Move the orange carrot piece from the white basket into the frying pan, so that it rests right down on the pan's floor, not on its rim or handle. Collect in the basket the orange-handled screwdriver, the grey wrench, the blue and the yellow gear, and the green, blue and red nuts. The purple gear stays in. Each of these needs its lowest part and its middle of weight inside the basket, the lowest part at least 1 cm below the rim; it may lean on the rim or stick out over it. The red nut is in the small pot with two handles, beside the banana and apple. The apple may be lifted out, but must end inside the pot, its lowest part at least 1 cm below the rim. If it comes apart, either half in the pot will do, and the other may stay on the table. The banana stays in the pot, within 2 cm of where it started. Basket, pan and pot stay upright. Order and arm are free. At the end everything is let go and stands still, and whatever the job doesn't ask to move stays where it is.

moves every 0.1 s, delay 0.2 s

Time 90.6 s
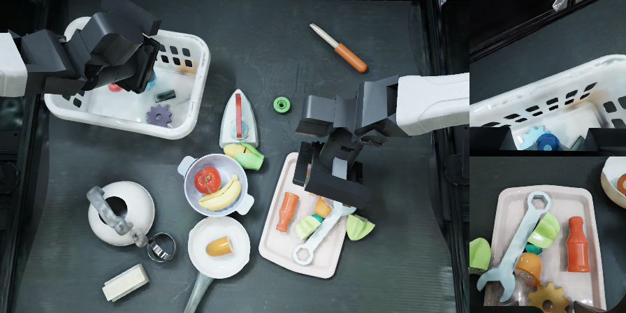C577 R539678277486583447405503530069 L455666330534577555584502445023

L499508503
L501504501
L500505499
L497506499
L496506499
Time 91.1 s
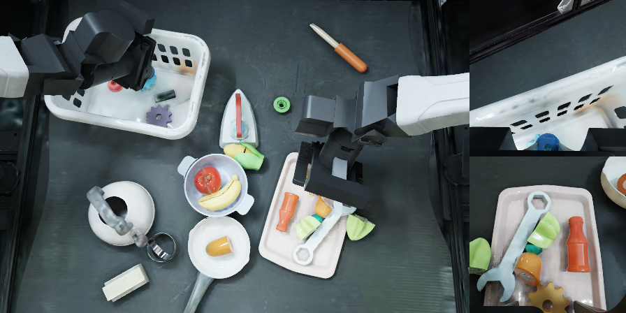C577 R539678277486583447405503530069 L455669333537574556583499445023

L496506498
L496505498
L498503499
hold
hold
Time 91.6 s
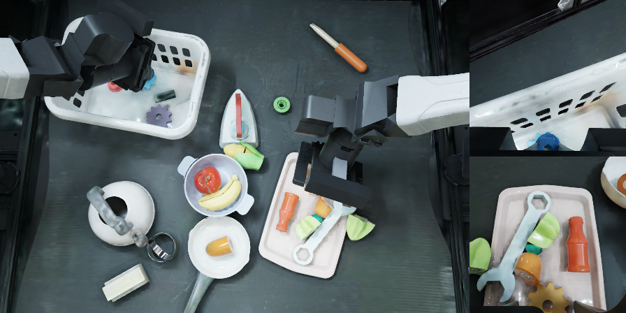C577 R539678277486583447405503530069 L454670332537575555583499445023

hold
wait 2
R500500500500500500460 L500500500500500501523
R500500500500500500460 L500500500500500501523
R500500500500500500467 L500500500500500501521
R500500500500500500473
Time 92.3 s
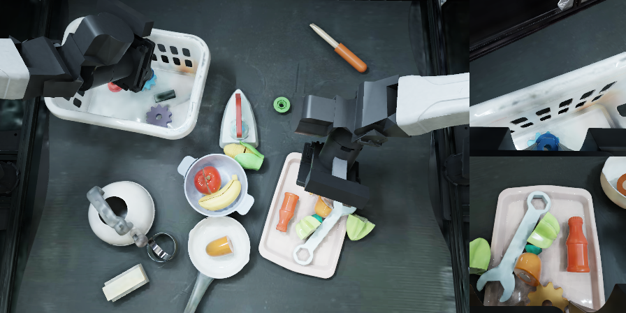C577 R539678277486583447405503530052 L454670332537575555583499445034

R500500500500500500473
R500500500500500500473
hold
L499489492498502501500
L498478484497504502500
R501489501499501498490 L502455470496507500500
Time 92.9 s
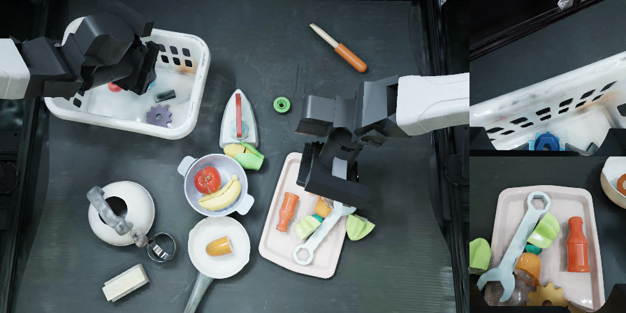C577 R539678277486583447405503530050 L453671332537575555583500445045

R501479501499502497490 L509434459497510496500
R488465508498506498490 L513426444497513494500
R478456514497510498490 L511430436496513495500
R462452524497514500490 L504449425495514499500
R453455531496518500490 L499463420495514502500
